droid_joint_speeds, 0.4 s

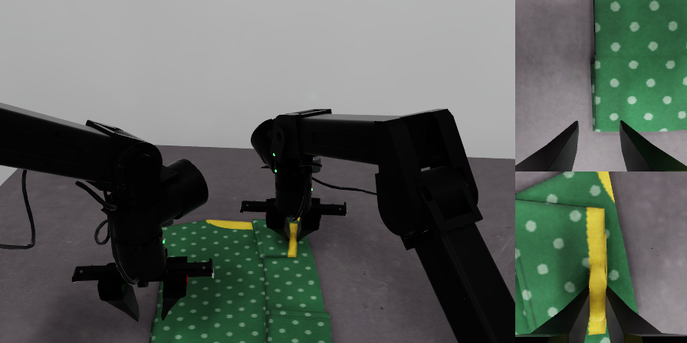R joints 32 139 121 -56 12 31, 475 -48 30, 33 -2 -94, -2 -100 1, 12. L joints -39 90 60 -55 -5 -47, 230 137 63, 12 2 -99, 15 -99 0, 32. Camera -309 -53 564, 88 8 -46, 9 -100 0

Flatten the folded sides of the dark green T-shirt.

[0.02, -0.01, 0.11, -0.10, -0.03, 0.01, 1.00, 0.00, 0.00, 0.00, 0.00, 0.00, 0.00, 0.66]
